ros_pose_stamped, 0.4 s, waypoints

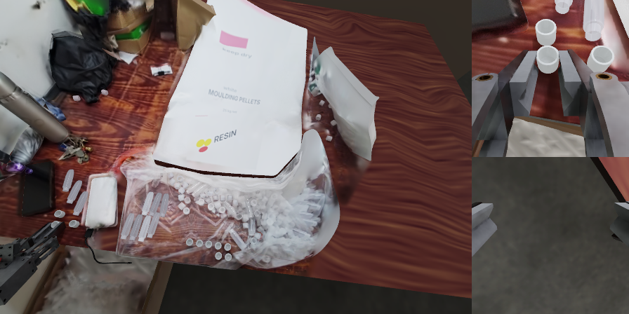R 312 -481 148, 29 -4 -96, 60 -77 21, 83. L 651 303 17, 74 -1 -68, -1 -100 0, 17. Camera 527 -132 651, 46 -12 -88, -8 -99 9
right_pose: {position: {x: 0.3120, y: -0.4815, z: 0.1478}, orientation: {x: 0.932, y: 0.330, z: 0.132, w: 0.066}}
right_gripper: {position: 0.0826}
left_pose: {position: {x: 0.6507, y: 0.3031, z: 0.0174}, orientation: {x: 0.916, y: -0.003, z: 0.402, w: 0.003}}
left_gripper: {position: 0.0174}

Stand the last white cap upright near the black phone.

left_pose: {position: {x: 0.6506, y: 0.3038, z: 0.0165}, orientation: {x: 0.916, y: -0.003, z: 0.402, w: 0.002}}
left_gripper: {position: 0.0314}
